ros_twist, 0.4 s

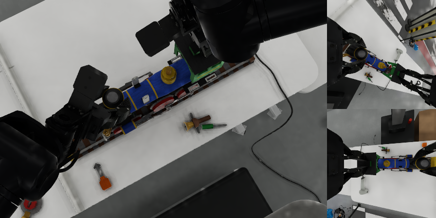R 454 -209 252, 1 -12 -99, 100 -3 1, 22. L 462 15 202, 28 -51 -81, -88 -48 0, 49. Camera 216 34 1101, 18 -11 -98, -52 -86 0

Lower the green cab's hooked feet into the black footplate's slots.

right_twist: {linear: {x: 0.001, y: 0.000, z: -0.025}, angular: {x: 0.00, y: 0.00, z: 0.00}}
right_gripper: {position: 0.000}
left_twist: {linear: {x: 0.000, y: 0.000, z: 0.000}, angular: {x: 0.00, y: 0.00, z: 0.00}}
left_gripper: {position: 0.006}
